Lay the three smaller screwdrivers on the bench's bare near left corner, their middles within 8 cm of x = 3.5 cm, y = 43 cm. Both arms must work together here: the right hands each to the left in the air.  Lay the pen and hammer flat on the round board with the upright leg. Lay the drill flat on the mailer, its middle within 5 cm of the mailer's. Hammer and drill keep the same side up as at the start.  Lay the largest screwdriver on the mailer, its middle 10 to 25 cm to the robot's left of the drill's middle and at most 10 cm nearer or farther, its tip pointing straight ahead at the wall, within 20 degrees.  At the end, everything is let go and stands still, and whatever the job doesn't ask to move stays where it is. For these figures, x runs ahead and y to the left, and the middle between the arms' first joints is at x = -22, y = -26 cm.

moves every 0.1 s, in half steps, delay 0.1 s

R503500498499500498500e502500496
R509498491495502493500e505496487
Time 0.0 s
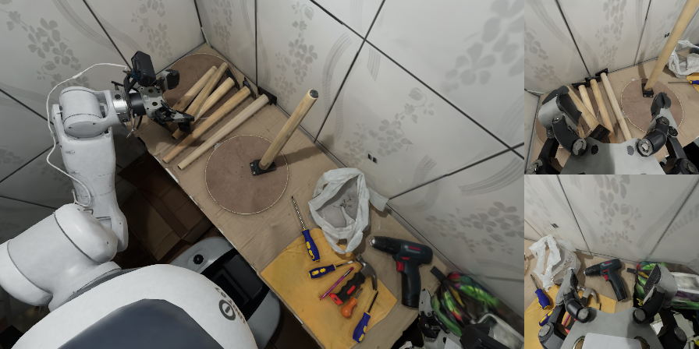C574 R605652221550528582585501448121e511677144 L453644348590526535535501407121e393669259

R519498482491502487500e512492472
R527496473485502479500e519486457
R534492466479504473500e524478444
R536486464475502469500e530470435
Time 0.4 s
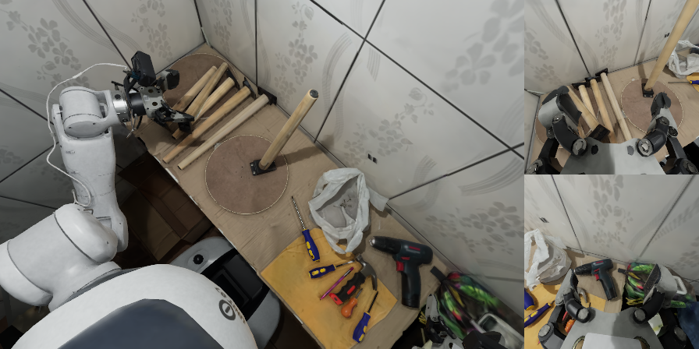C574 R609651217555528579584487447121e514675138 L453644348590526535535501407121e393669259

R536478467472498464500e535462426
R534474471467492457500e539450421
R526470481464488452500e544438417
R517468493461482452500e548426419
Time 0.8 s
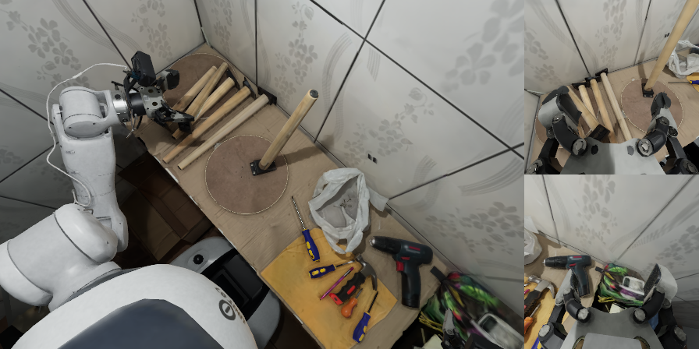C574 R616645211561527575576454455121e522666124 L453644348590526535535501407121e393669259

R504470509456474453500e554414425
R493476525454466452500e558404434
R476486539451458452500e561394444
R460502548449452456500e563386458
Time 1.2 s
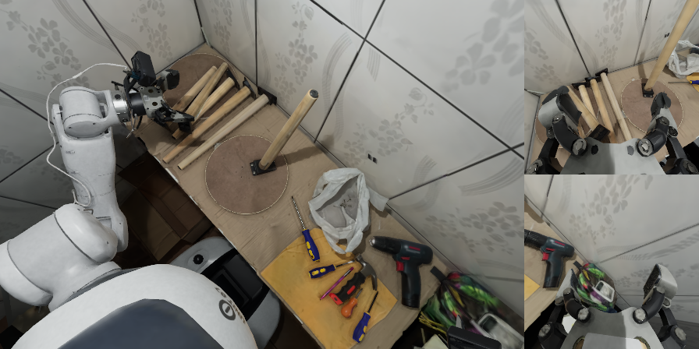C574 R616639215555529579559420488121e532649110 L453644348590526535535501407121e393669259

R448520554445448461500e565380474
R435538554443444465500e566376490
R423554550442440470500e565376508
R416572540441438476500e565380525
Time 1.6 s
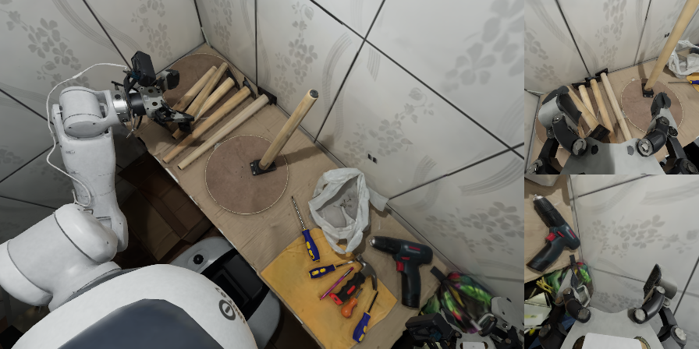C574 R604643226533547582528412539121e545625106 L453644348590526535535501407121e393669259

R414580527439438480500e562386542
R412588511438438485500e558396557
R414588497440440489500e553404571
R424584483440446489500e545414576
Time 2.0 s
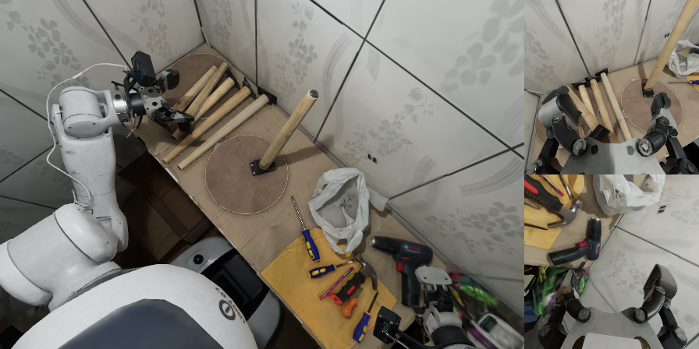C574 R586659230507576564491436576121e557604115 L453644348590526535535501407121e393669259

R430578474444450491500e540426584
R435572468447454494500e533440587
R446562462449458494500e527452586
R453550465455462495500e522462583
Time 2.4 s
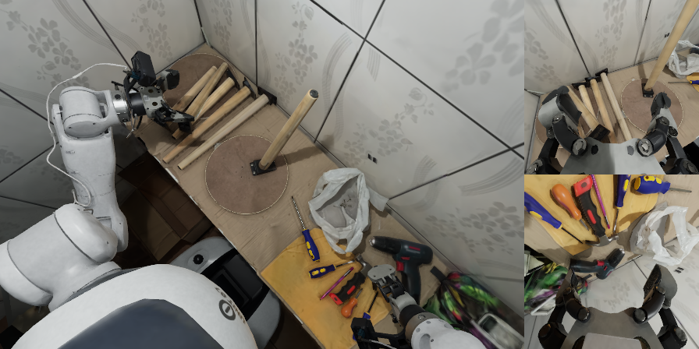C574 R572674225495595530458471586121e565589130 L453644348590526535535501407121e393669259

R462540468460468496500e515470576
R469532470468474496500e510478566
R478524476475480496500e507484551
R484516482480486497500e503490539
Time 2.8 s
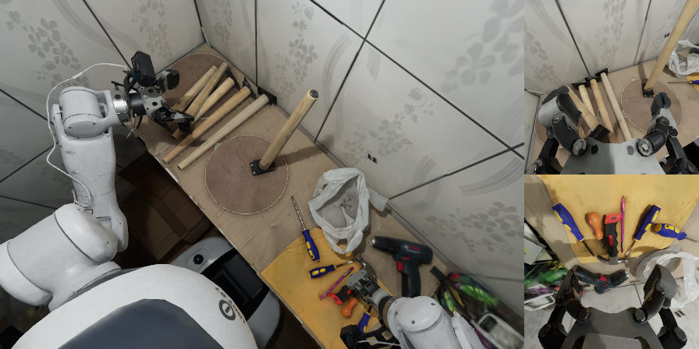C574 R565681218495600504440494580121e568583144 L453644348590526535535501407121e393669259

R490510490489492498500e503494525
R496504498e500498510
hold
hold
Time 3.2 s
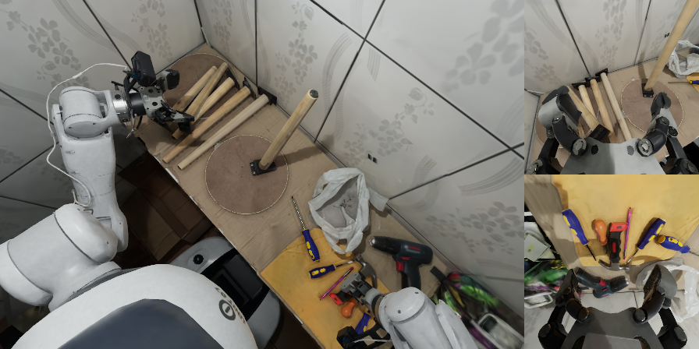C574 R563683216496600497436500577121e568582149 L453644348590526535535501407121e393669259

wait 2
R509514509500500503460
R517530517501500504460
R530552532503498510460
R537568542504496519460e514530561
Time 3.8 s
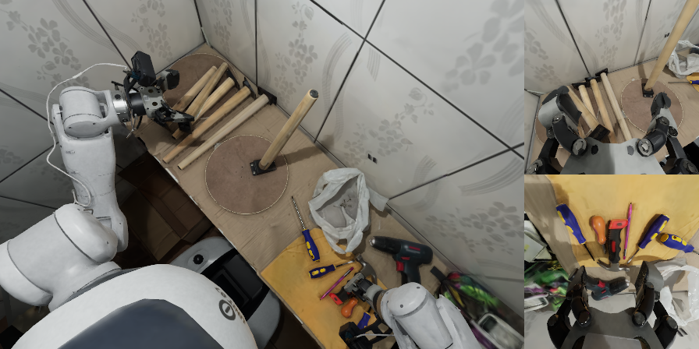C574 R565687219493600498435497576083e569584152 L453644348590526535535501407121e393669259

R538570537504498519469e513536560
R535564529502500516483
R518552519501500512500
R508544511
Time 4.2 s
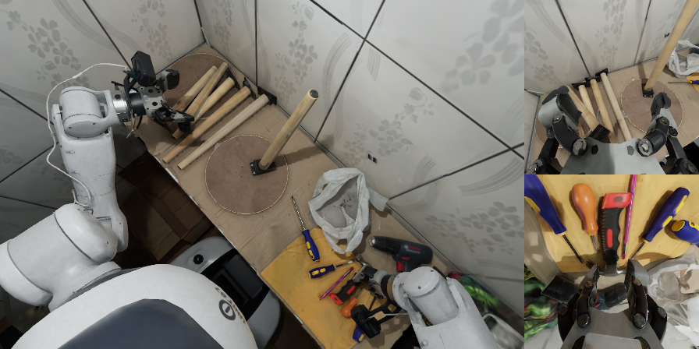C574 R572700226481598500435487575047e572591162 L453644348590526535535501407121e393669259

R498534504
R495526503
R494520502
R494518502
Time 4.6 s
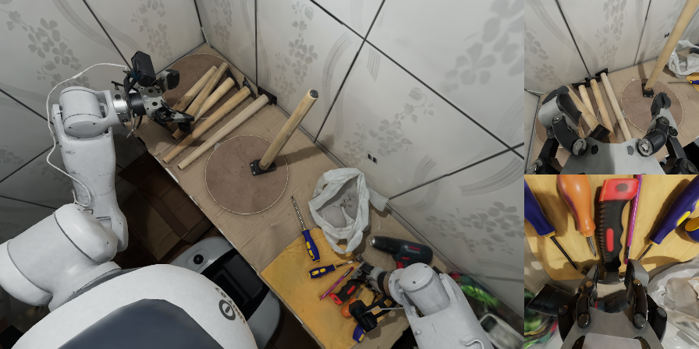C574 R572706227480598500435487575047e572595166 L453644348590526535535501407121e393669259

R497510502
R500502503
hold
hold
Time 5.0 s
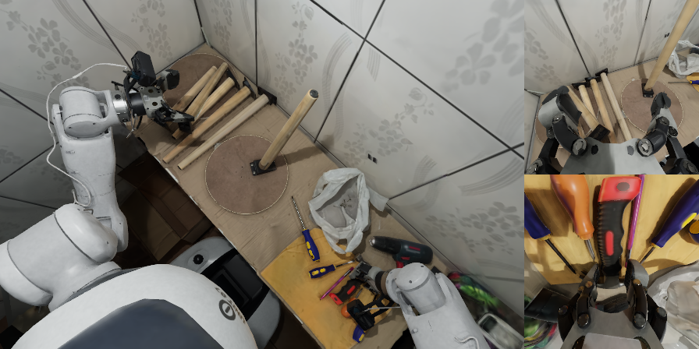C574 R572708227480598500435487575047e572596166 L453644348590526535535501407121e393669259

hold
R498500501501500502460
R498500501500500500460
R498500501500500500466
R498500501500500500465
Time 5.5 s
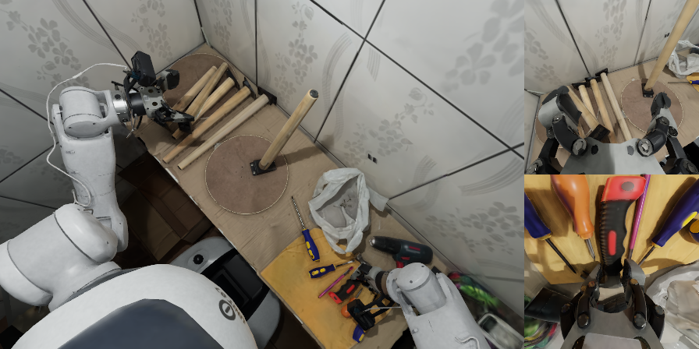C574 R572708227480598500435487575036e572596166 L453644348590526535535501407121e393669259

R498500501501500502465
R494486499
R489472498
R473460497500506497490
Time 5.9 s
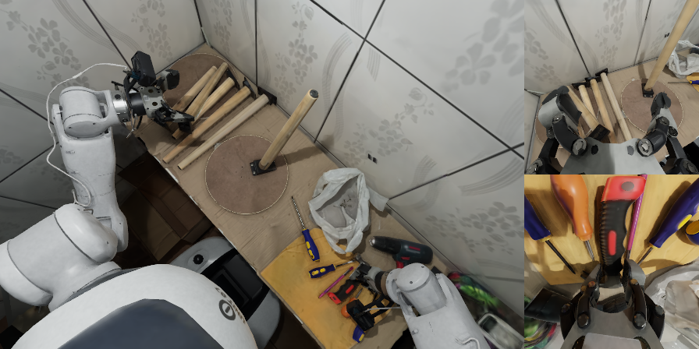C574 R571707227479598500435486574036e572595165 L453644348590526535535501407121e393669259

R456454497500510497490
R416452503502516499490
R392454511503522498490
R370464521504524499490
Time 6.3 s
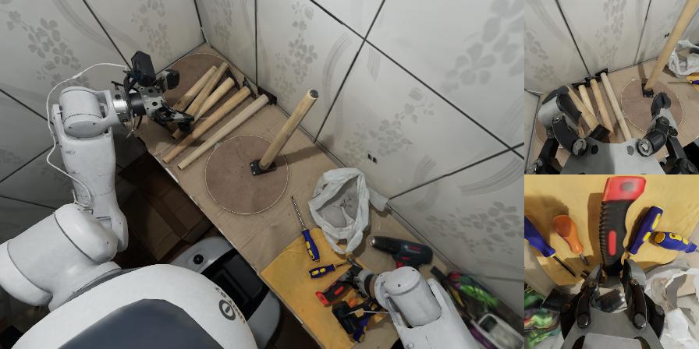C574 R558699227481598502443487581036e572592161 L453644348590526535535501407121e393669259

R367472531504528499490e504518517
R365480542503530500490e502518550
R370484551500532497490
R369490564500534500490
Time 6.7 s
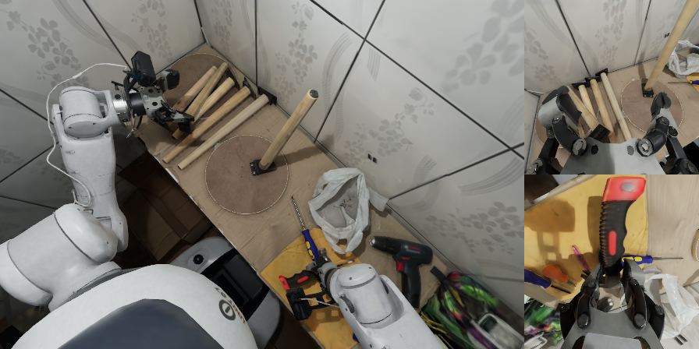C574 R534693234483598509463485592036e572594165 L453644348590526535535501407121e393669259

R364494575500538500490e458466645
R372498586502538499490e442462657
R392500589502536496490e430476643
R407502601502536499490
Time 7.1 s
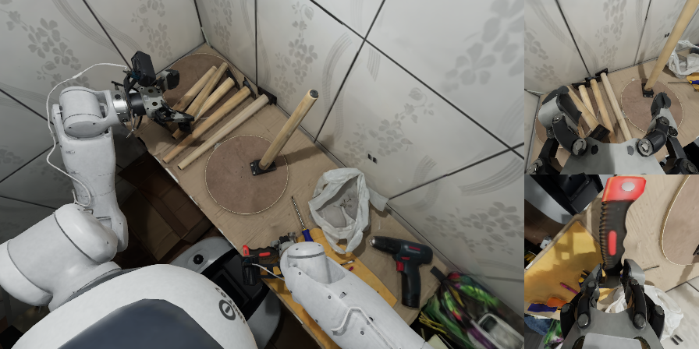C574 R508693250485598514490484598036e564592190 L453644348590526535535501407121e393669259

R412504607503536500490
R419508617505536504490
R423510619505534504490e409518589
R435516622505534504490e403518581
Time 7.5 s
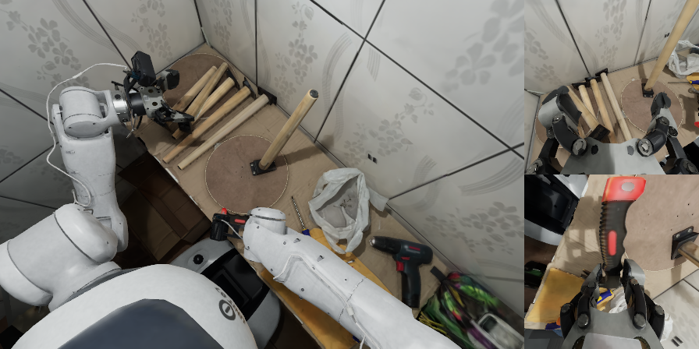C574 R491694271488597519518483597036e550596211 L453644348590526535535501407121e393669259

R445520625504532502490
R465526603502528503490
R472526581502522503490
R487528551503514500490
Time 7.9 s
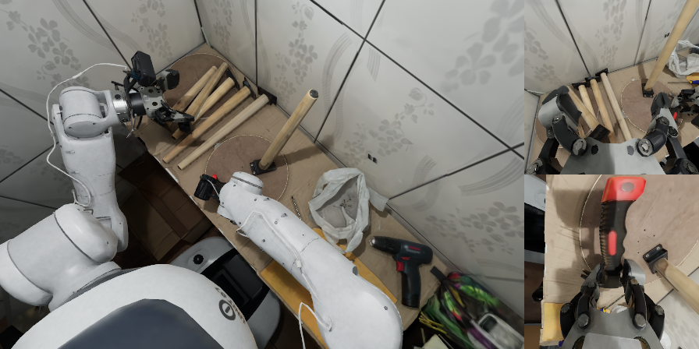C574 R480698293490597523538482591036e533602224 L453644348590526535535501407121e393669259

R493528532503508500490e464512516
R499526516e475502510
R505520511
R507512507
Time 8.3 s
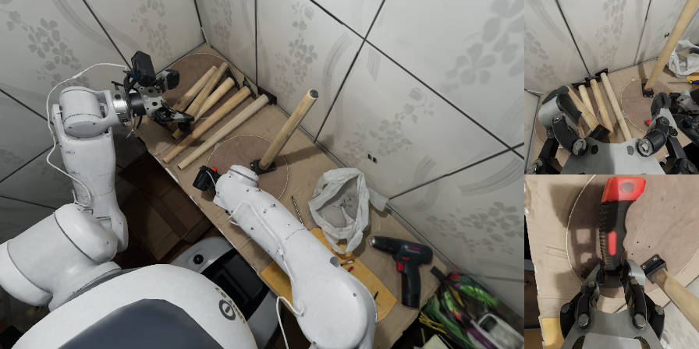C574 R478704298490596525543482589036e527605227 L453644348590526535535501407121e393669259

R505504504
R503498505
R503498505
R503498505
R503498505
R502498503
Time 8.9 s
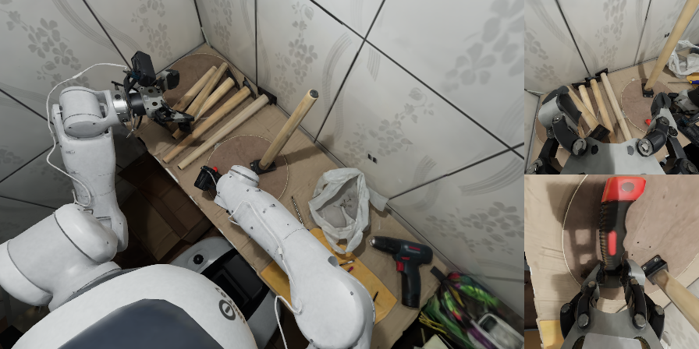C574 R479705298491596525543481588036e526606227 L453644348590526535535501407121e393669259

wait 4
R502500499500500500515
R502500499500500500515
R500502500500500500514
R499502498
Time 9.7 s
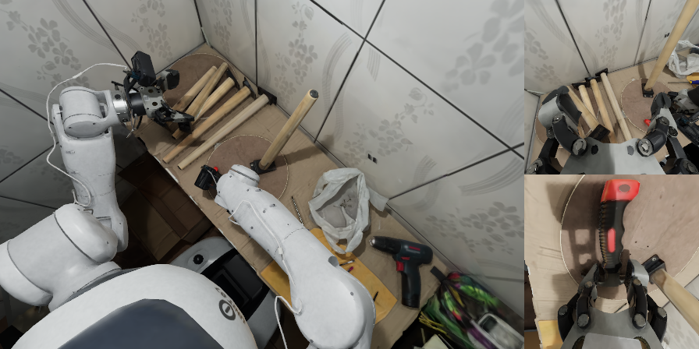C574 R479704299491596525543481588048e526606227 L453644348590526535535501407121e393669259

hold
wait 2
R501488494
R503472490
R514452482500498500500
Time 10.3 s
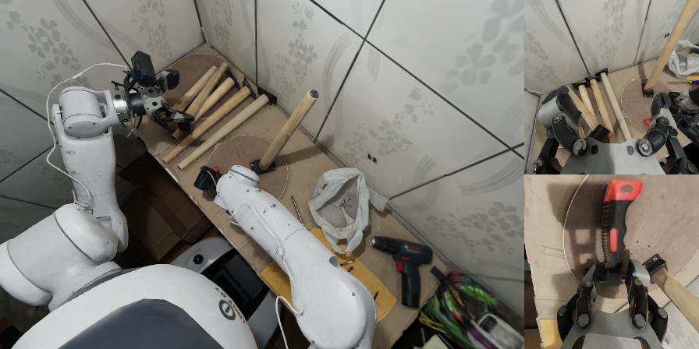C574 R479703298491596525543481588050e527604226 L453644348590526535535501407121e393669259

R521440475500496497500
R551444447501486494500
R572450422503478493500
R593470407501474492500
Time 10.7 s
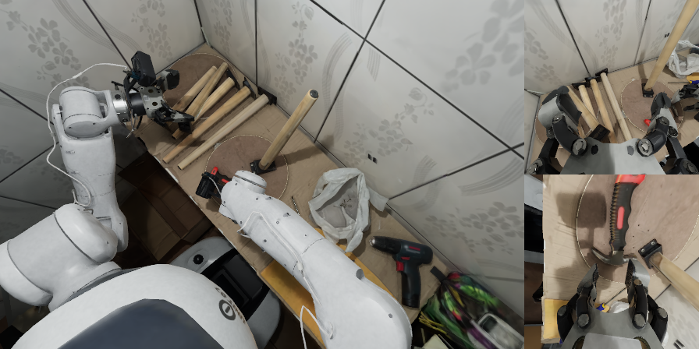C574 R485693289491596525536480591050e536595221 L453644348590526535535501407121e393669259

R596484400500470490500
R599496395499470488500
R598500396500472490500
R597502394499472491500
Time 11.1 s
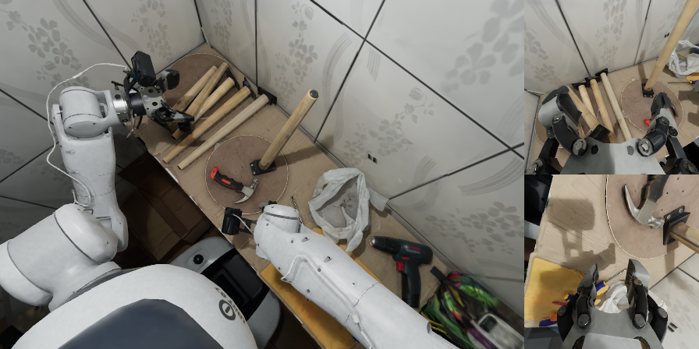C574 R504690270492597524514477596050e551584205 L453644348590526535535501407121e393669259

R598502393499472491500
R598502396499474491500
R597502394499474491500
R596502397499474491500
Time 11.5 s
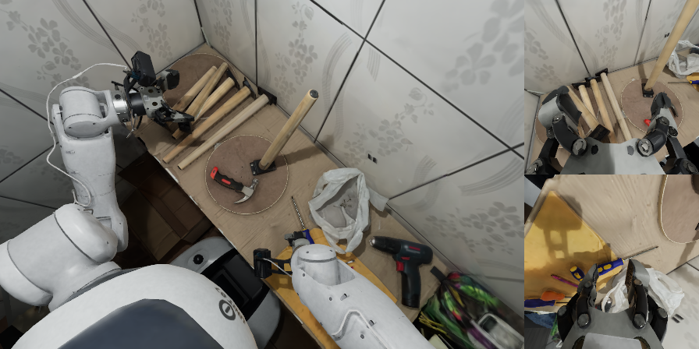C574 R523691249494597522491477597050e562579185 L453644348590526535535501407121e393669259

R595502398498478494500
R574506425499484496500
R556512448499490496500
R527508473
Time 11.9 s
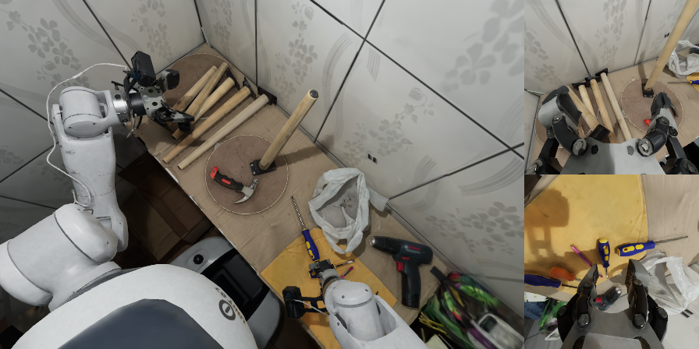C574 R540693232495598521474479594050e567578165 L453644348590526535535501407121e393669259

R510502490
hold
hold
hold
R502520503500502500487
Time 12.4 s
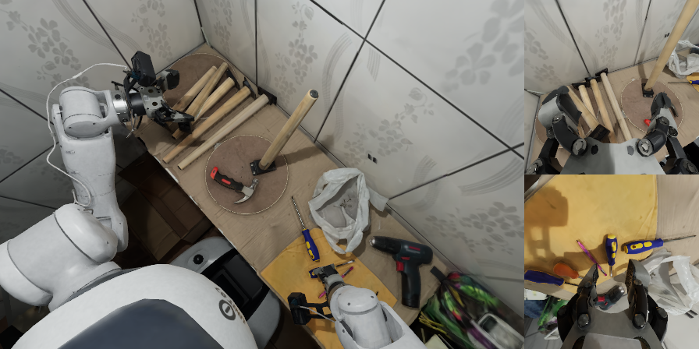C574 R542693229495598520473479594050e567578163 L453644348590526535535501407121e393669259

R500542507500502500487
R497554507498500501491
R496552508
R497542507
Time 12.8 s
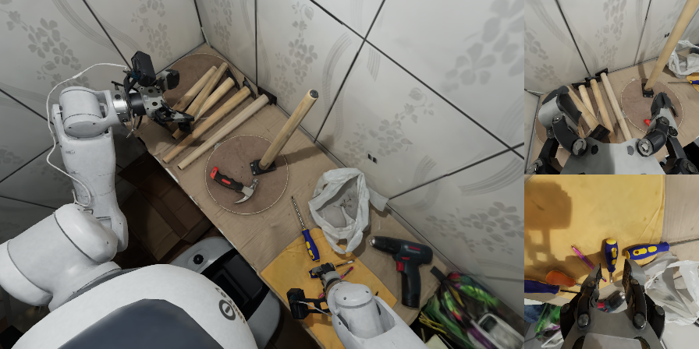C574 R542701231495598520474479594037e569582167 L453644348590526535535501407121e393669259

R499534506
R499526506
R498522504
R498512504
